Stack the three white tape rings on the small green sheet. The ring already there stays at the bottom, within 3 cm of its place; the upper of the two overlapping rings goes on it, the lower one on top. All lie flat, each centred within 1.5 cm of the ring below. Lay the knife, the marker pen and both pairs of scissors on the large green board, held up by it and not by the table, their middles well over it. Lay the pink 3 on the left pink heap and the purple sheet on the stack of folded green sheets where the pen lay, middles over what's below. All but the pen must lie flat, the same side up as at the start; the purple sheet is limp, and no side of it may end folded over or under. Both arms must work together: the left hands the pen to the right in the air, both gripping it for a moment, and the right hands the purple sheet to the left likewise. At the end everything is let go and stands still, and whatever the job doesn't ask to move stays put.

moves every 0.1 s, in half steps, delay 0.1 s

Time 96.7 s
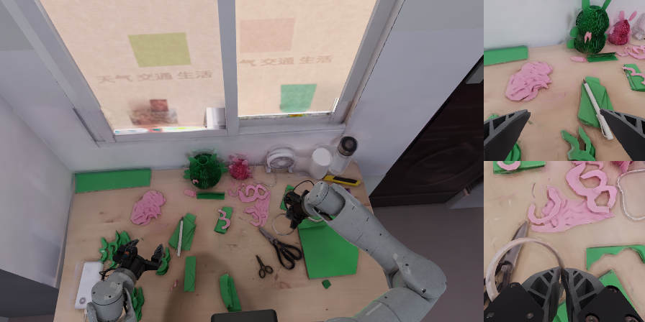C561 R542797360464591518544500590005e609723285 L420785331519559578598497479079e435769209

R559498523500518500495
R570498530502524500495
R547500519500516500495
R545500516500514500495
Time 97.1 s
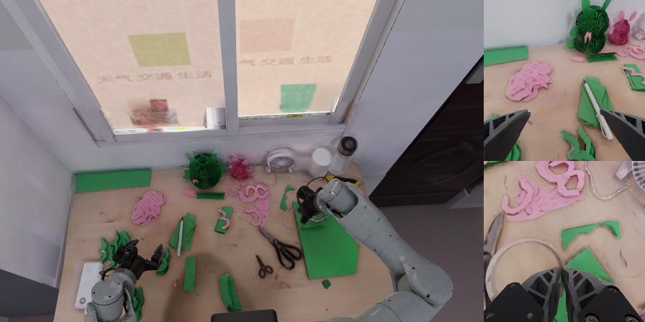C561 R553796364466591523556500583005e611722282 L420785331519559578598497479079e435769209

R559496525500520500495
R572496530500524500495
R547498519500514500495
R547502519500514498495
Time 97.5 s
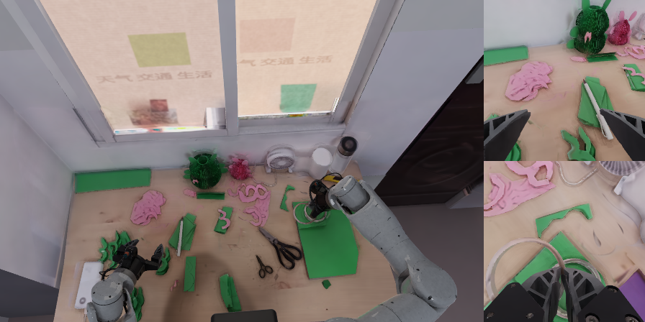C561 R564796369469591526566501575005e612721281 L420785331519559578598497479079e435769209

R557504523500520500495
R569506528502524500495
R547532519500516500495
R524554509500506500495
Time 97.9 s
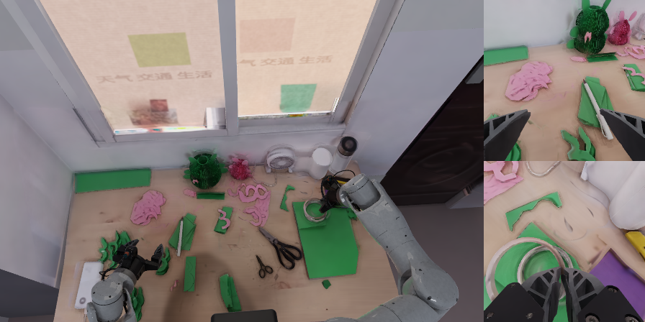C561 R576797373473591531575500566005e612722280 L420785331519559578598497479079e435769209

R506542500
R502528496
R500522502
R500516500
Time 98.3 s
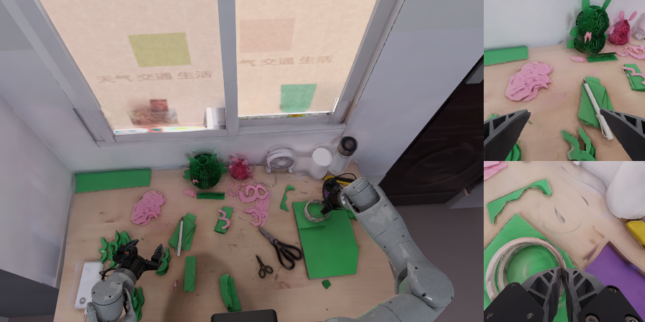C561 R577804374473591531576500565005e611724281 L420785331519559578598497479079e435769209

R500506498
R500500500500500500514
R498502500500500500510
R500502502500500500506
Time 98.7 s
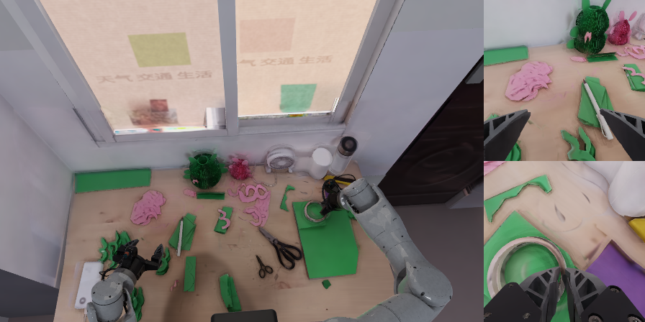C561 R577806374473591531576500565011e611724281 L420785331519559578598497479079e435769209

Re500490504
R500480500e504482500
R502456502
R500446504
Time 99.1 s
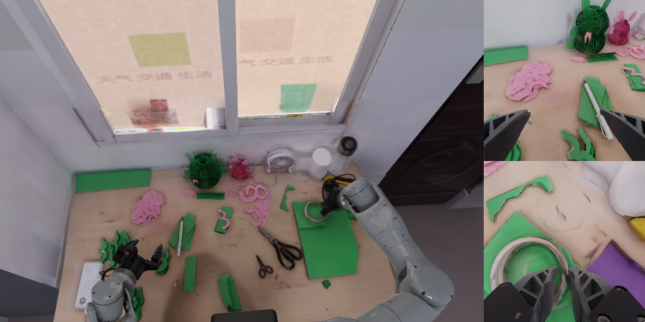C561 R577804373474592530576501565015e611723281 L420785331519559578598497479079e435769209

R500444504
R500464504
R500486504
hold
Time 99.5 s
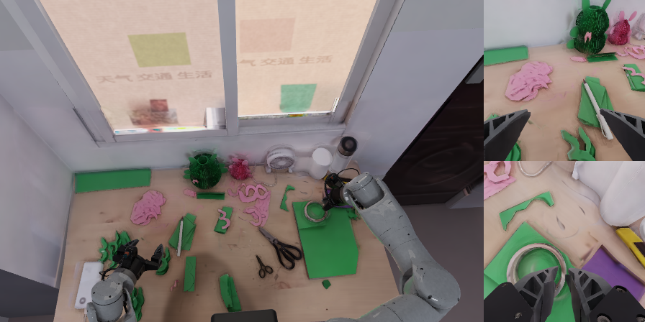C561 R577795374473591531576500565015e613720280 L420785331519559578598497479079e435769209

hold
L527504511496508502460
L555508523494516502460
L547504521496514500462
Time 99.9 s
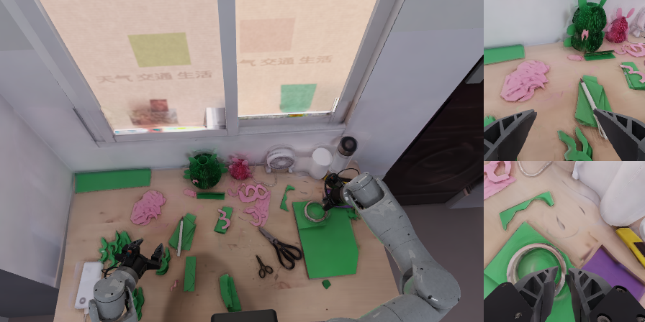C561 R577795374474591531576500565015e613720280 L424786332521561576597498475055e432769210

L539506516492520502481
L543508516488532505492
L547508521488536507500
L549508521488536507500
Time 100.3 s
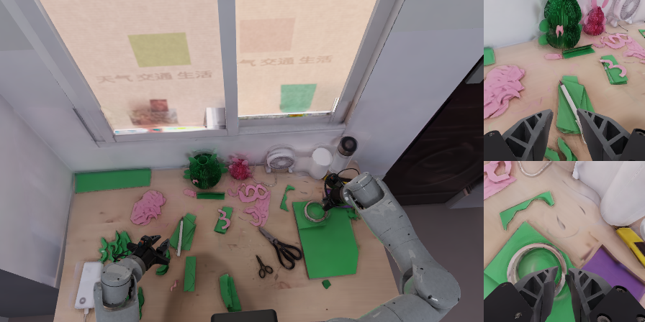C561 R577795374473591531576500565015e613720280 L433787335533566567591498458026e422768217

R508502506500510502525 L551508521487536509500
R517502513500520502525 L551508521487536509500
R527504515500530504513 L551508521487536509500
R527504517500536506500e502500498 L549508521489536511500
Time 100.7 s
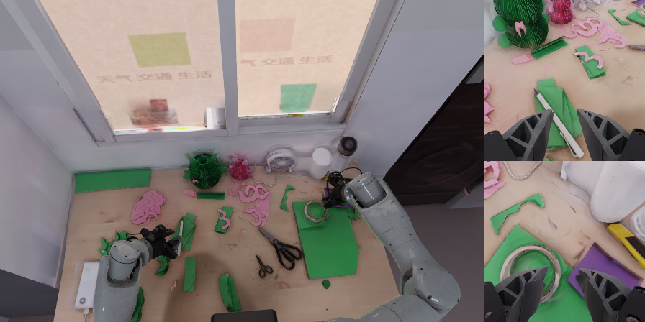C561 R580795376475591534582501557038e613720280 L444789339544574550577498436026e407763232

R531506516498536506500e500500500 L549508521489536513500
R533504516498536504500 L547508521489536513500
R531502518498538504500 L543506520491536514500
R525506515498536504500 L541506520493536514500
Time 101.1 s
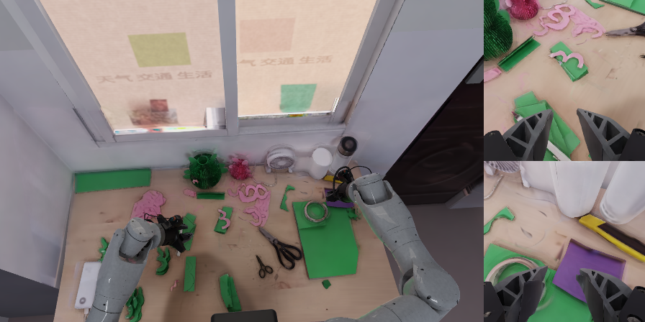C561 R587796380482590539595505531038e613721280 L454790343548582532558498418026e399757249

R523504515496536506500 L539506520493536514500
R523506513494536506500 L535506518493536514500
R523504515494536506500 L533504518495536514500
R521504513494536506500e491496518 L533504516497536516500e504454576
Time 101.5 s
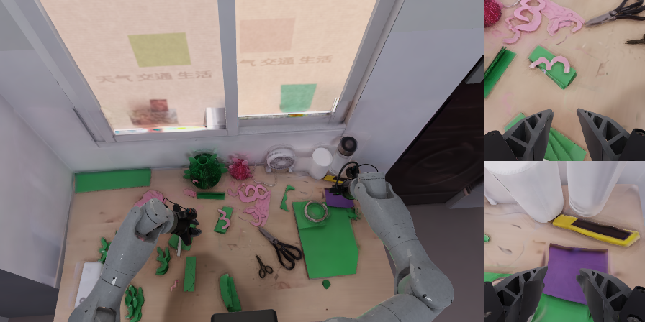C561 R592796383490591540599509504038e611724281 L462792346546587515534498406026e399750266

R519504513494536506500e491492518 L531504516497534516500e506448574
R523500515496536504500 L523506515499534518500
R519500515496536506500 L525504513499536516500
R517500513496536508500 L527502513499536516500
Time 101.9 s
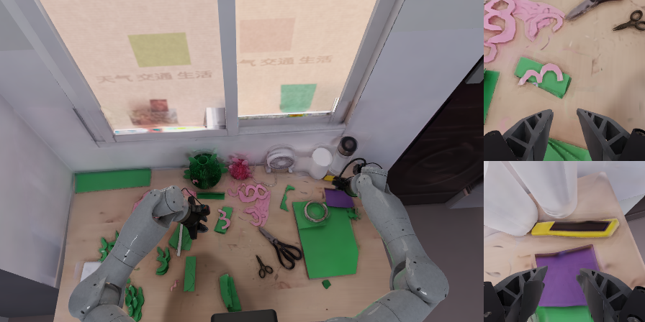C561 R597797385497593538596513476038e609724285 L468793348538592502508499400026e402742280

R515498515496536508500 L523504513501534516500e525456557
R515500513496536508500 L523504511501534516500e523452553
R513500515498536508500 L515504513503536518500
R513500513498536508500 L519502511503536516500
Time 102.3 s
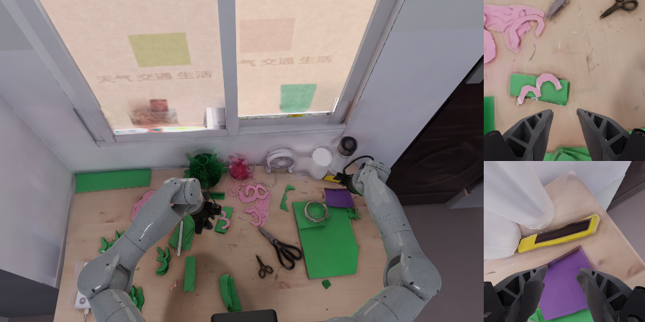C561 R601798388502594535585517450038e606726288 L473794351527596494482499402026e408736291

R511498511497536510500 L517504511505534514500
R513498511497536510500 L518504509505534514500e526460535
R513500511499536510500 L516502507507534516500e524456533
R509500511499536510500 L511502513509536517500
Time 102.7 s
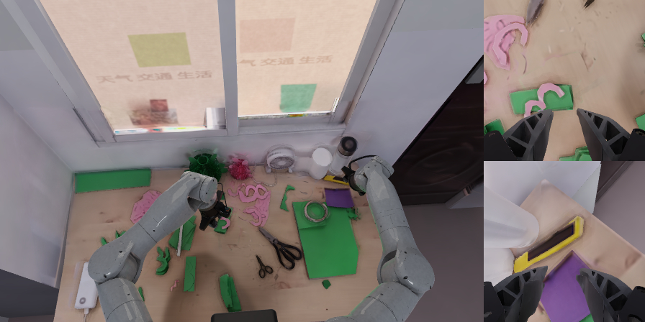C561 R604798390504595532567521428038e603727291 L477794352515599492457499410026e415730299

R510500509499536510500 L514502509509536515500
R509500511501536510500 L512502507509534513500
R510500509501536510500 L514502507509536513500e517460519
R508500508501536510500 L514502505509536513500e515454521
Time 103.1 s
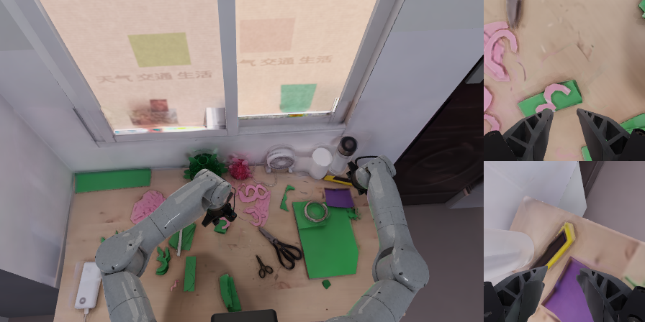C561 R607798391506595531543525413038e601728293 L480795354504600497435500424026e419726303

R508500508501536510500 L508500508513536513500
R508502506503536510500 L510502507513536511500
R506500506503534510500 L514502503512536509500
R506504504503532510500 L514502503512534507500e506460508
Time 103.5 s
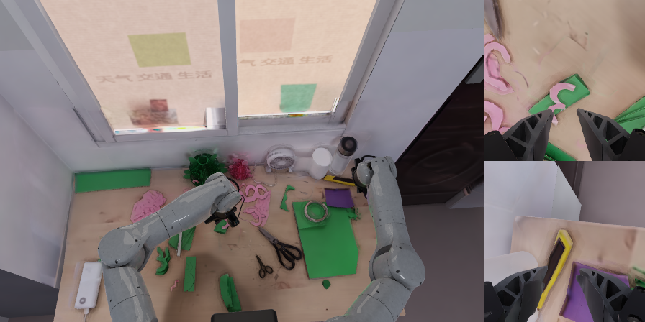C561 R609797393508595531516530406038e599728295 L482795356496600506417500444026e422720305

R502504502502520506500 L508500502508520504500e504454508
R502504502502520506500 L500498504510520507500
R504502504506528508500 L506500504512530507500
R502502502504522506500 L506502500508522504500
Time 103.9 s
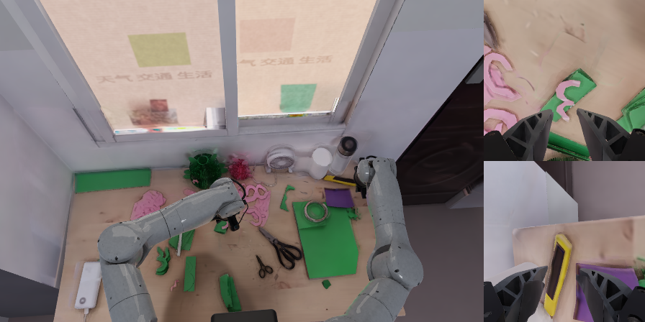C561 R610797394509594532495532405038e598729295 L484795357494599514408500460026e422714307

R504504502502516504500 L506502500506516502500e502474502
R504502504504518504500 L506502502508520502500e502470502
R502502502504512502500 L502498502506512502500
hold
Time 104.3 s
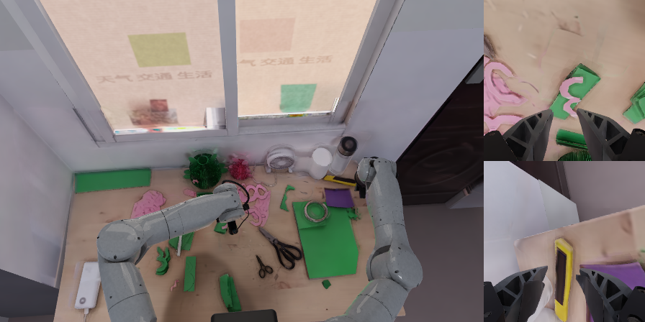C561 R611798394511594533481534408038e598730295 L486796357495598520404500473026e422710307

hold
hold
hold
R499522510
R501544520
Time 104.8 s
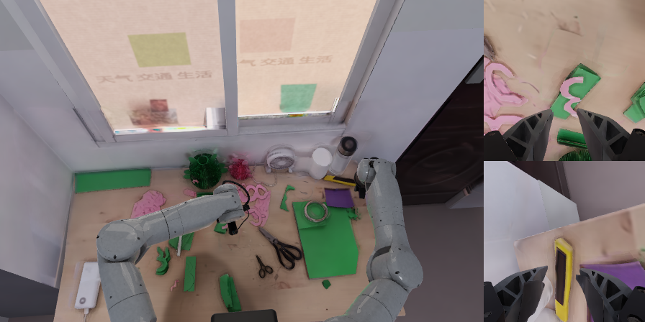C561 R611799395511594533481535408038e598730295 L486796357495598520404500474026e422710307

R499548520 L500526500500504500500
R499540518 L500550502500508500500
R501528512 L496556498498506502500e512518505
R500522508 L498548498498504502500
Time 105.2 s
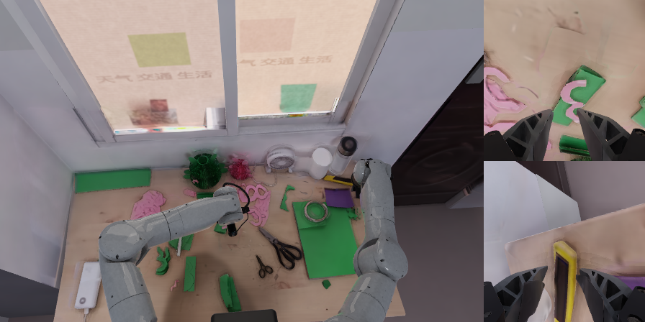C561 R611807399510594533481535408038e591732301 L486801358496598521403501477026e423712307

R502520504 L498536502
R500520502 L498528500
R500512500 L498524500
R498506498e488500507 L500524500500502500500
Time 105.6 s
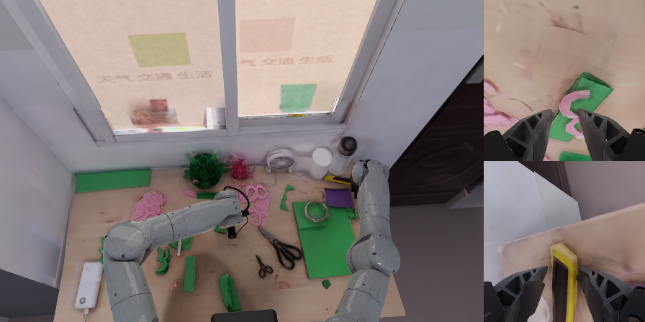C561 R612811400510594534480535408038e587732303 L486808358496598520402500478026e424714307

R498506498498500500461e490500505 L500514500
R498506498498500502461e490498507 L500504498
R498504498498500500471 L500502500500500500474
R498504498498500500471 L500502500500500500474
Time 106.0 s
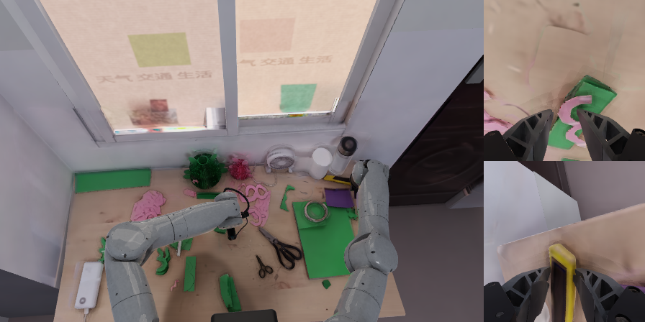C561 R612811400510594533480535408029e585732304 L486810357496598520402500479020e425716307

R498504498498500500471 L500502500500500502487
L500502500500500502487
R498492494 L500500500500500500487
R497484490
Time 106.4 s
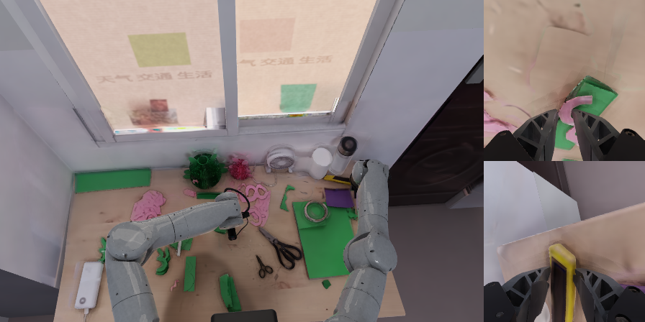C561 R611811400510594533480534408029e586732304 L486810357496598520402500479014e425716307

R499466488 L498480500
R497452486 L500458500
R497446486 L502436504
R497448486 L504428502
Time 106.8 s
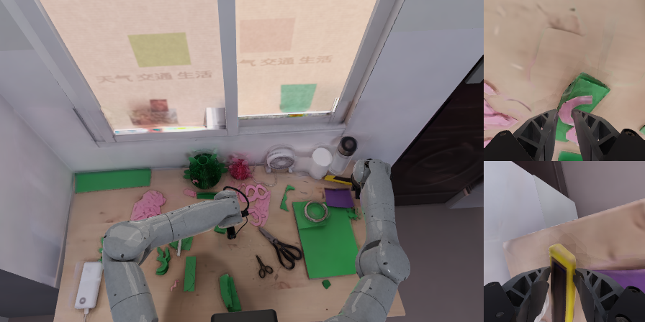C561 R610804396510594532480533408029e593732299 L485806357495598520402500479014e424713307

R498470494 L504454502
R500490500 L504484502
hold
hold
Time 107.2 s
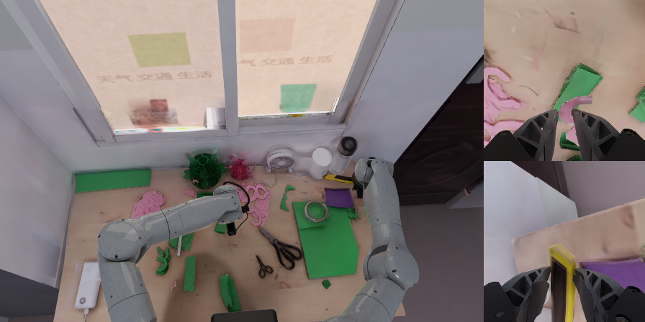C561 R610799395510594532481534408029e597731296 L486798358496598521402500479014e423710307

R504496502
R502496502
R502496502
hold
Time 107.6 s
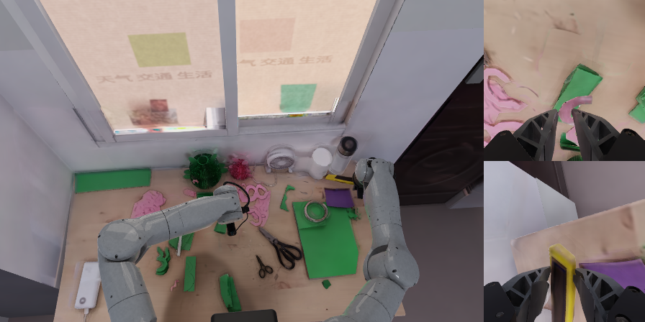C561 R610799395511594532480534408029e597731295 L486798357496598520402500479014e422710307

hold
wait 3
R495500476500490500490 L470500506
R490500453500480500490 L441500513500498500490
R500506460500486498490 L453500514
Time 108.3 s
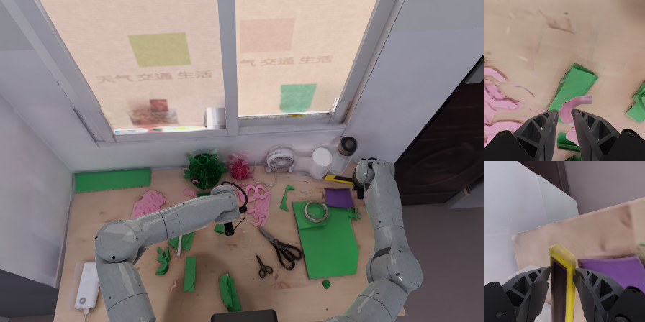C561 R609798393508594533485534407029e600731293 L482798358496598520402500479014e420710306

R498506458500486498490 L457500512500496500490
R491504447500480500490 L443500513
R495504438498478500490 L425500518500496500490
R498506456498486498490 L451500511
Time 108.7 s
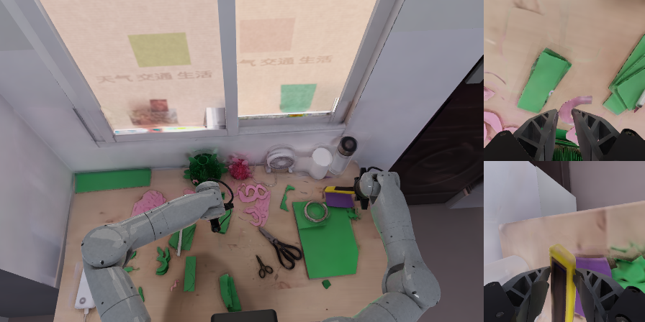C561 R607798383504594534497534406029e608731282 L470798361495598520403500477014e414709302

R498504458500484498490 L451500513502496500490
R491502447500478500490e527496449 L439500515502496500490
R497504436498478498490e527492443 L427500516500494502490
R496508454498486500490 L451500513
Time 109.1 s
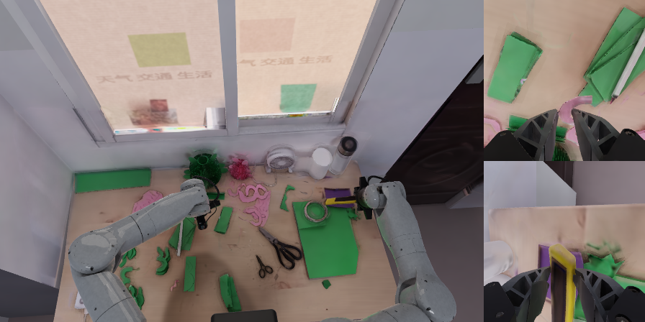C561 R606798374499594535510535407029e613729273 L459798363495598520403500475014e408708298

R496506456498486500490 L451500515e479512483
R491502447500480500490 L439502517500496500490e473514477
R495504438500476498490 L425502516500492500490
R498506454498484498490 L451500511
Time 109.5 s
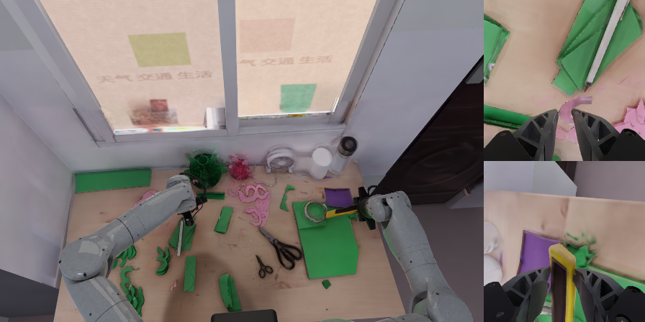C561 R604798364494594535522535409029e618723265 L447798366494598519404499473014e403709295

R499506452498486498490e512472469 L451500513502496500490
R491504445500480500490e514454465 L441500517500496498490
R494508434496478498490 L423500518500494500490
R499508452496484496490 L447500513
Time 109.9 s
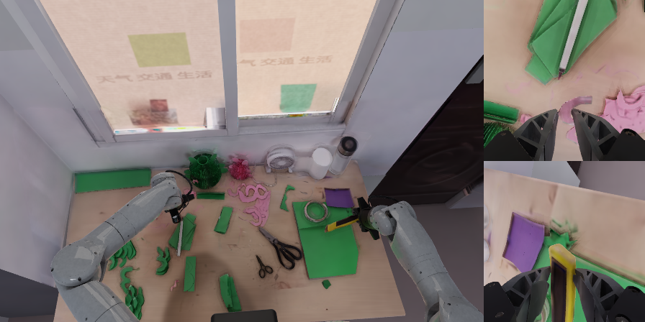C561 R602798355489593534534536413029e621715258 L436798368494598519404500471014e400709292

R497508452498484498490 L449500511500496500490
R491506441498480500490 L439500515
R498506430496478498490 L421500518502494502490e487512485
R499506452496484498490 L447500513502494500490e493512490
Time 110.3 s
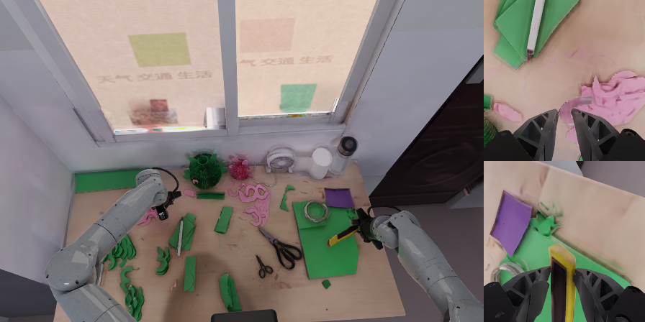C561 R601798345485593533546536419029e622702255 L424798371493598519405500469014e397710289

R499512448496484498490 L453512512
R491514439500478500490 L443520515500496500490
R496518430498478498490 L431522512498494502490
R498538454496486498490 L460544506
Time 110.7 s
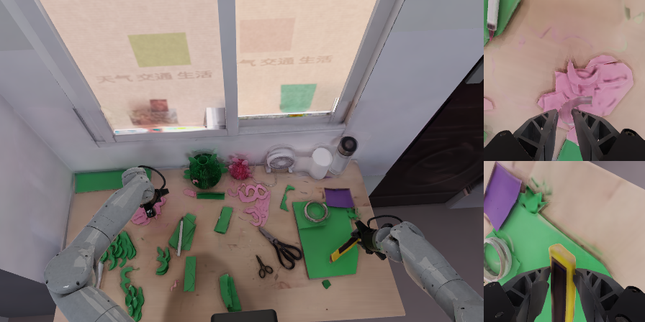C561 R599799335481593531557536426029e621693253 L412800374493598520406500467014e397712288

R499556474496494498490 L486562503
R497540488 L498548496
R498526492 L496528498
R502522498 L498522502
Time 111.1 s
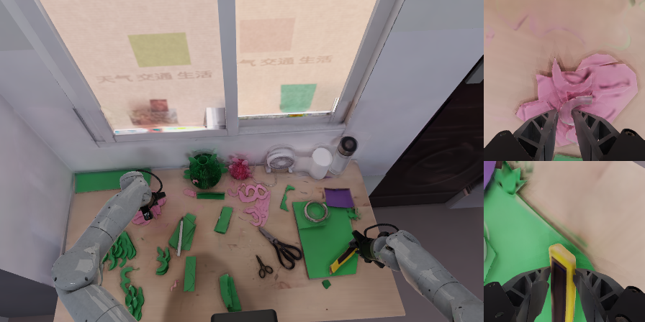C561 R599807330481594528561534429029e621694254 L409809374493598519406500466014e398715289

R500516498 L500516500
R502506498 L498506500
R502502498500500500514 L498502502502498500514
R500504498500500500508 L500502502502498500512
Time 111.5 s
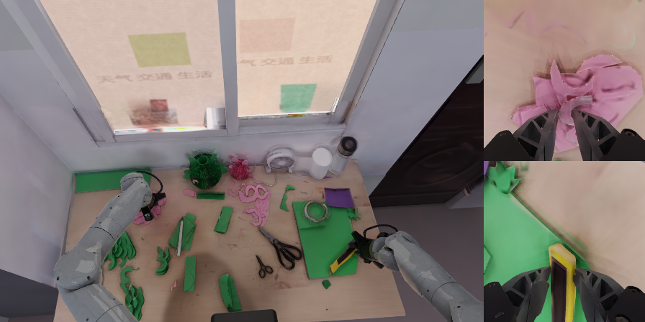C561 R599809330480594529561534429030e621696254 L409811374493598519406500465015e399716290

R500504496500500500505 L500502500500500500508
R502504496
R502482498 L500482500
R500460500 L500462500
